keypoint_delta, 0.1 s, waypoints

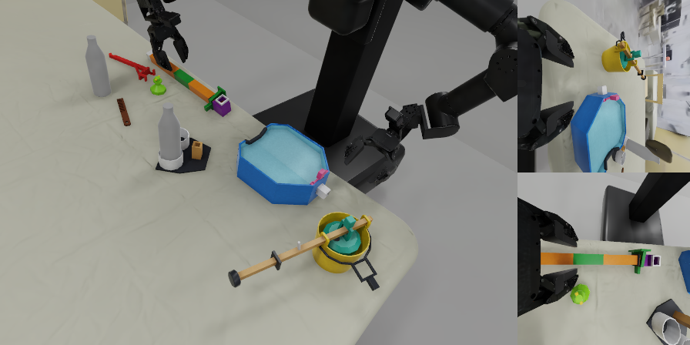R -209 795 1279, 39 92 -9, -66 21 -72, 54. L 400 802 790, -62 57 -54, -66 0 75, 81. Camera 865, 9 72 69, 99 -13 0

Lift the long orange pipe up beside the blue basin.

R492506503508497502500501498 L500500501503500496497500502
